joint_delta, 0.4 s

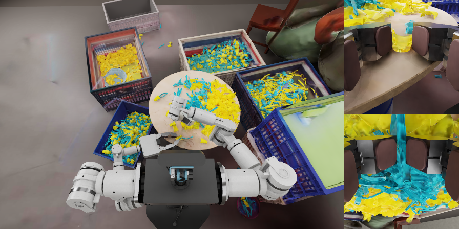R joints 164 -113 19 57 -148 111 -74, 548 -105 55, 43 -30 -85, 65 76 6, 13. L joints -69 -109 87 -114 -64 83 86, 380 -1 19, 32 -93 -16, -95 -32 0, 27. Camera -102 27 1354, 46 1 -89, 0 -100 -1

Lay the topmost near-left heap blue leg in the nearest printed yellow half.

R500503502512501503502499 L500500500500500500500499
